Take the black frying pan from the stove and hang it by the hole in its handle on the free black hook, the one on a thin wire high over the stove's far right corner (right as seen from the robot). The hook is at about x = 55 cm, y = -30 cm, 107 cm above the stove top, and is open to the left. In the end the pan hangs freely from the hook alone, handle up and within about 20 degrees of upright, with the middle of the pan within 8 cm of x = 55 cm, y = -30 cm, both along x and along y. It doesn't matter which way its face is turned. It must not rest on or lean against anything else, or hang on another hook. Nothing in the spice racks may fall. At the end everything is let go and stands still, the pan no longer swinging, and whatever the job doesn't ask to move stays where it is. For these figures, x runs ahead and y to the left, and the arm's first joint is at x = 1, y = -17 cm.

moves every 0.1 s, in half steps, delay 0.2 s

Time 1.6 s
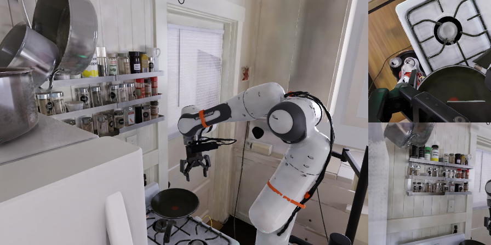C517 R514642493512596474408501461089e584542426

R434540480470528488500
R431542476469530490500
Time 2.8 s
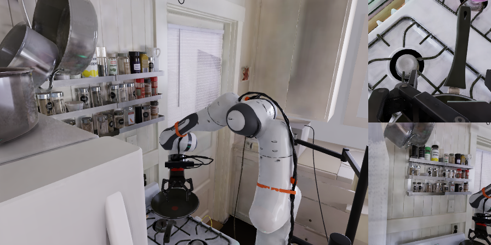C517 R492665482502578437400499495089e560549450

R469514494489514499500
R472512496489512499500
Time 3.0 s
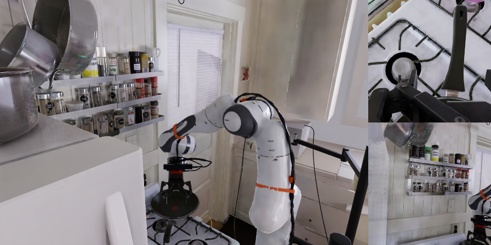C517 R491667482501576435400499497089e558550451

R475512500492512498500
R475510500492510498500
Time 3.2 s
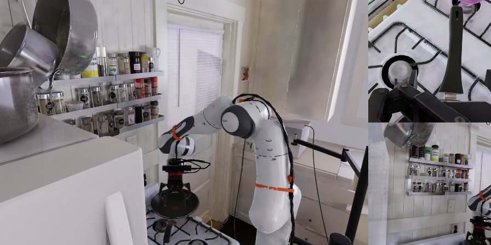C517 R490669481500574433400499499089e557551453

R477510501494510499500
R477510501494510499500
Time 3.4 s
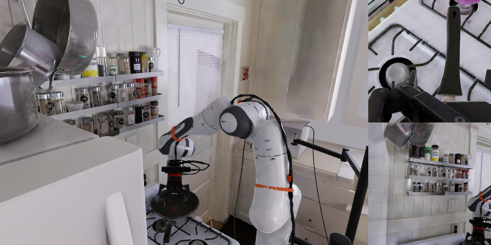C517 R489670480499573432400500501089e556551454

R478508502494510499500
R482504504496508498500
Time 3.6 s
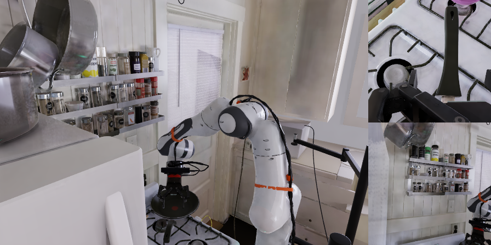C517 R488671480498572431400500502089e555552455

R485500506498506499500
R485496506498506499500
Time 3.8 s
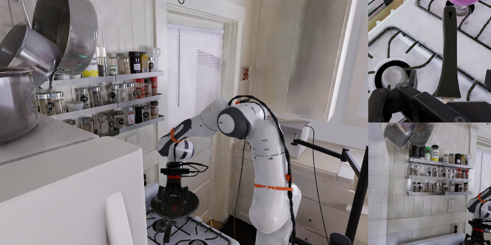C517 R487672479497571430400500503089e554553455

R485496506500506500500
R487496507500506500500
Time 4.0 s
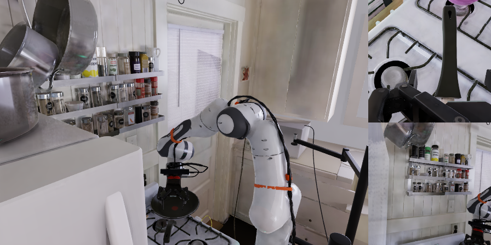C517 R487672479497571429400500504089e554553456

R487496507
R487496507
R487496507
R487496507
R488496505
R490496506
R494498503
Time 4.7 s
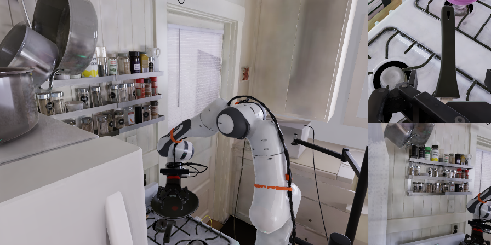C517 R487672479497571429400500504089e554553456

R496500503
R496500503
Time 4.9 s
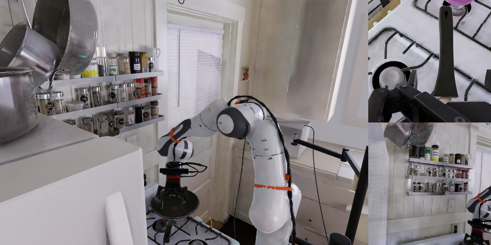C517 R486672480496571430400500505089e554553456

R496500503
R496500503
R496500503
R496500503
R496500503
R497502501
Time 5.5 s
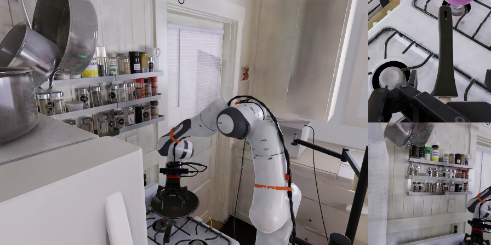C517 R486672480496571430400500506089e554553456

hold
hold
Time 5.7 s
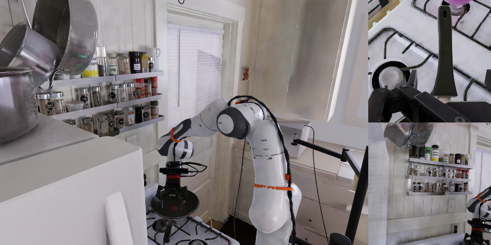C517 R486672480496571430400500506089e554553456

hold
hold
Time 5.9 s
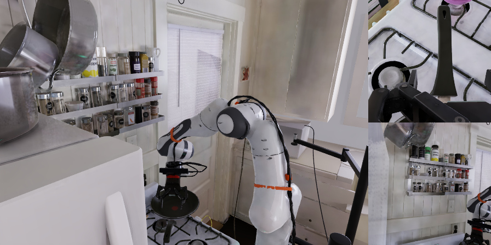C517 R486672480496571430400500506089e554553456

hold
R498524487500502500488
R495546477500502500488
R498548474498502499490
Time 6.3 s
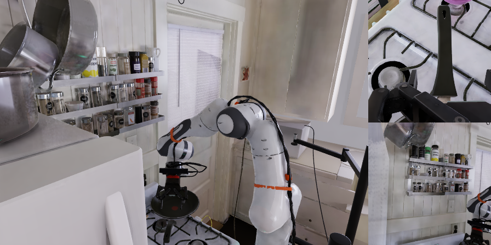C517 R485672480495571430400500506088e554553456

R502552467498500499488
R505548466500500500489
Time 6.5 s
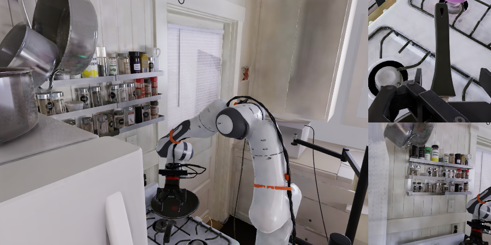C517 R484675479495571430400500507077e553554457

R504542468502498501489
R506536469
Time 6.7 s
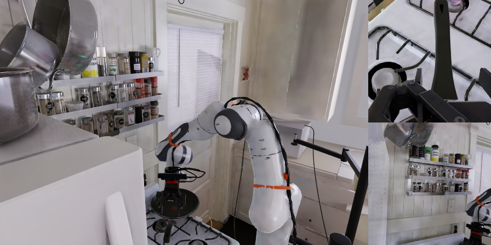C517 R484679477495570429400501508073e552555458

R506528472501496503488
R507522474501496503488
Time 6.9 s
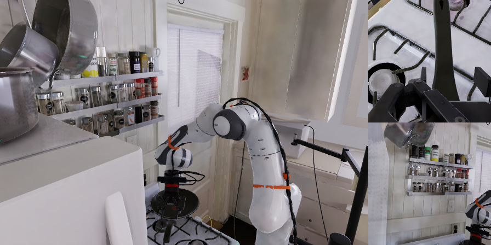C517 R484682476495570429400501509066e551556458

R508520477501496503490
R510518478
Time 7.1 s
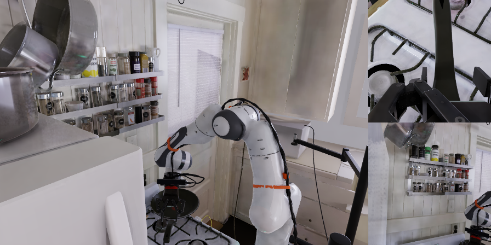C517 R483684474495570429400502509059e550556459

R510518478
R508520477503496504500
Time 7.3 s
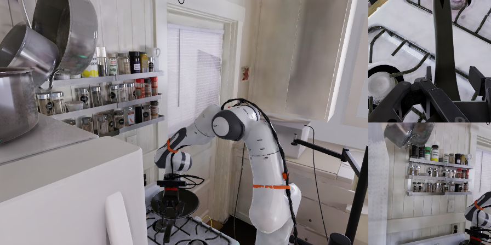C517 R483685473495570429400502509054e549556459

R509516480502496505500
R509510484502496505460
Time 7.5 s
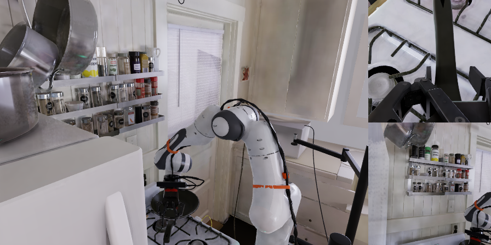C517 R483686472495570429400502509054e549556459

R509506487502494505460
R510504490502494505460
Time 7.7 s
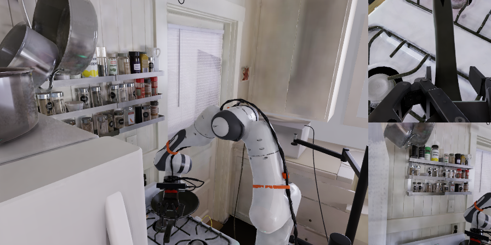C517 R483687472495570429401502510053e549557459

R510504490503494504460
R510504490503494504468
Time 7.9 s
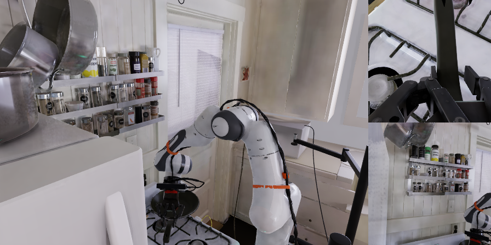C517 R483687471494570429401502510033e549557459

R510504490503494504469
R510504490503494504469
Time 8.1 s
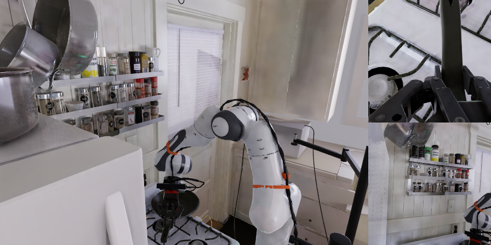C517 R483687471494570429401502510032e549557459

R510504490503494504469
R510504490503494504490
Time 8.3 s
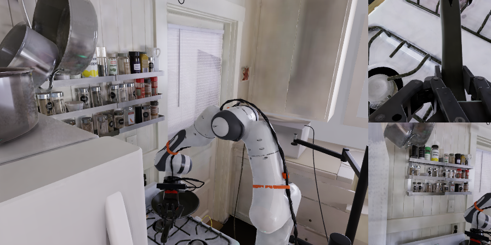C517 R483687471494570429401502510032e549557459

R510504490503494504490
R509502491
R508498493
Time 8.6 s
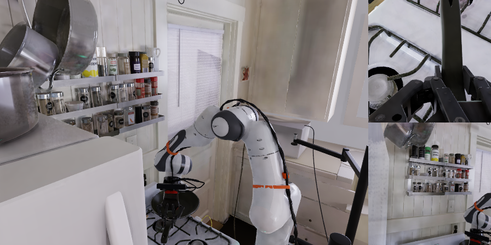C517 R483688471495570429400501509032e549557458

R505494496
R504492497
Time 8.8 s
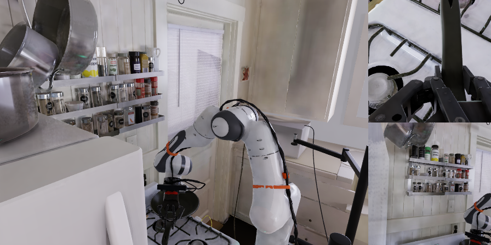C517 R484688470495571430400500507032e549556458

R502492501
R502492501
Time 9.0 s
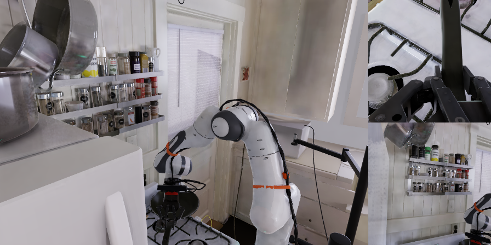C517 R484688470496571430400500507032e549556458

R502492501
R502492501
R502492501
R502492501
R502492501
R501492503
R501492503
R501494503
R501496503
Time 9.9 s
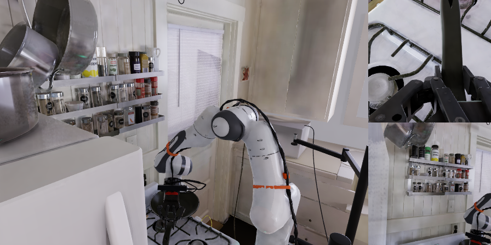C517 R484688470495571430400500507032e549556457

R502496501
hold
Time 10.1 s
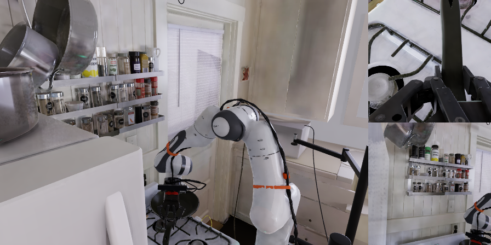C517 R484688470495571430400500507032e549556457

hold
R507458504496502500490
R515420506
R523382508491498500490
R531354510491496500490
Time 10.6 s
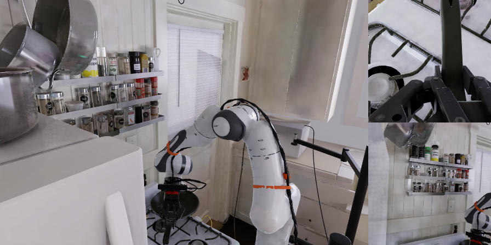C517 R485686470495571430400500507032e550555457

R539338512490494497490
R544332515491492495490
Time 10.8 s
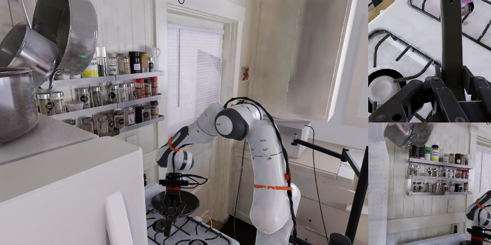C517 R486679471494570428400498507031e553553455

R551330519490488492490
R555332521490486492490
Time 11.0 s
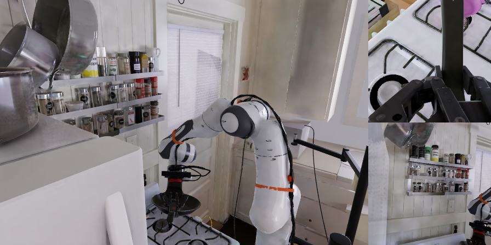C517 R488669471494568427400497505030e558550451

R560338524489478492490
R563342526487472491490
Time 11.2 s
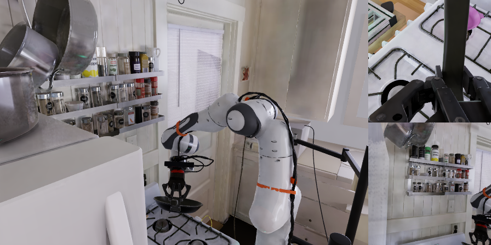C517 R493654472497565424400496501029e563547448

R564350528487464491490
R561356534489456492490
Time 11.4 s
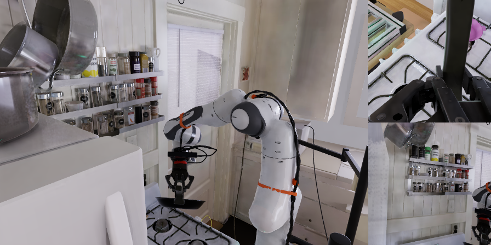C517 R497646473500564423400497497029e565546446

R551374540492452493490
R540388543494450494490
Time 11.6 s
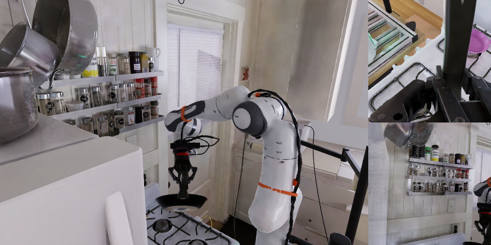C517 R502635474508561421401498489028e566546446

R531404544497450494490
R522418546497448494490
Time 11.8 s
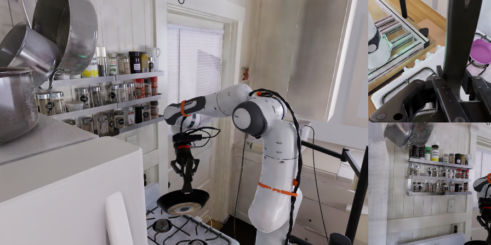C517 R508625475519559422403498475027e566546446

R515428547497446494490
R513432548497444494490
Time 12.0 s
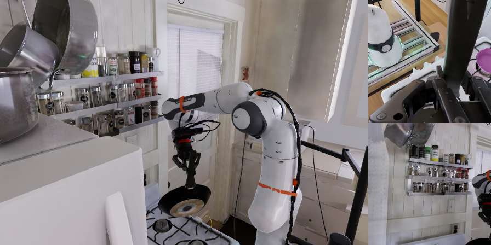C517 R510620476526559424406498467027e565546446

R511434547498442492490
R510436544499442493490
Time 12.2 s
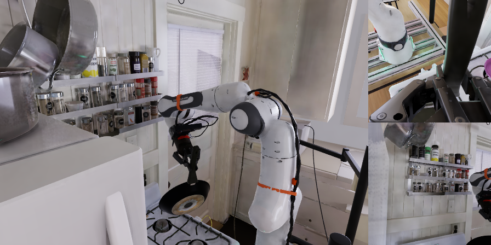C517 R512616478535559427411498455027e563547447

R508436543499442493490
R509434542498442495490
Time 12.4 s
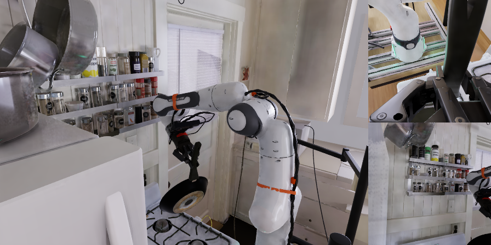C517 R513613479546559433418498443027e561548448

R509432542498442495490
R509430542498444492490
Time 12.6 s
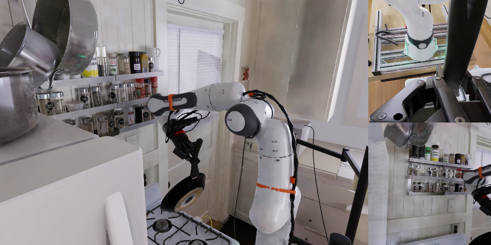C517 R515609482557559443430499429027e559549448

R508424543498444492490
R508420543498444492490
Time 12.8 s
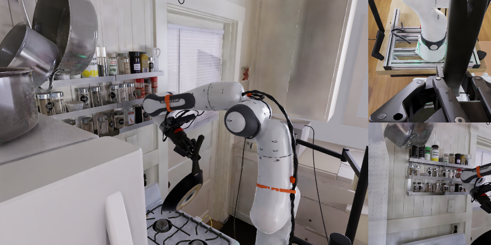C517 R516606483564559450439499421027e558549447

R506418547499446490490
R505416546497446489490
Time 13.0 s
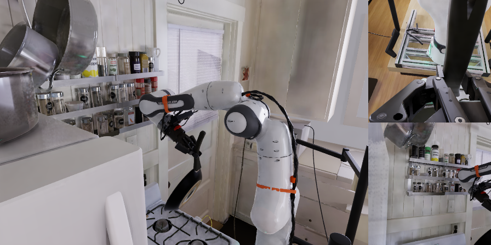C517 R518601485573557462454499411027e556549446

R503414549498446487490
R501414548497446485490
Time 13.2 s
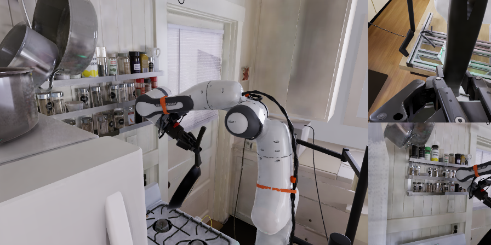C517 R519598488577556470464499407027e556549445

R498412549498448483490
R495412550499450481490
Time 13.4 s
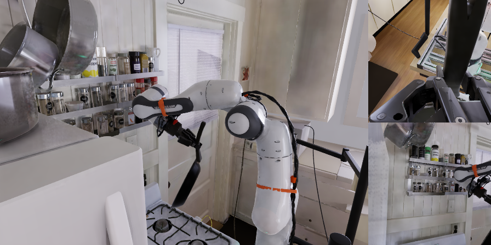C517 R519593492583553484482499402027e555549444

R494410549502450480490
R493408551503450479490
